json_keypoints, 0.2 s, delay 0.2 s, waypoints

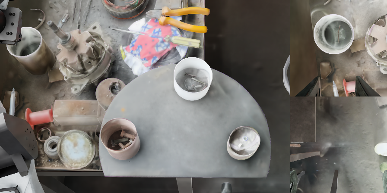R 277 -276 306, 47 0 -89, -2 -100 -1, 98. L 458 378 215, 28 9 -95, -6 -99 -12, 40. Camera 3 -8 905, 41 12 -91, 3 -99 -11
{"right": {"points": [221.2, -276.5, 412.3, 278.0, -217.0, 306.9, 276.1, -335.1, 305.3]}, "left": {"points": [424.1, 367.1, 329.4, 455.9, 348.8, 211.3, 459.8, 408.1, 218.3]}}

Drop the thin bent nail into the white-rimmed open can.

{"done": true}
